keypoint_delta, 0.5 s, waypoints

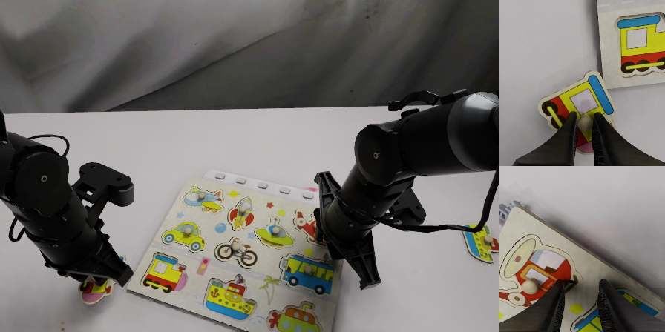R 108 435 297, -14 97 20, 24 23 -94, 26. L -220 417 248, 1 100 8, 87 3 -48, 11. Camera 477, -2 67 74, 100 3 0

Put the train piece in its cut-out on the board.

R500502501499500500498500500 L545494520497497530513501493
